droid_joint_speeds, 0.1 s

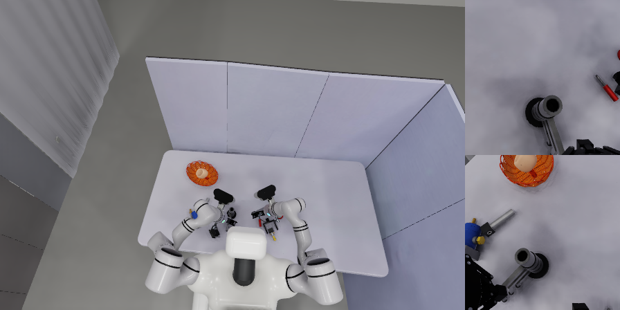R joints 25 126 -90 -97 -148 -94 172, 325 -59 89, 18 41 -89, 56 -79 -25, 0. L joints -25 -116 113 107 146 92 -201, 281 43 80, 16 -34 -93, -48 -85 22, 0. Camera -119 42 1399, 50 1 -86, 6 -100 2

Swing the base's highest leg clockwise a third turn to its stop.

[0.12, -0.23, -0.36, 0.00, 0.13, 0.07, 0.57, 1.00, -0.12, 0.24, 0.17, 0.00, -0.15, -0.18, -0.17, 1.00]
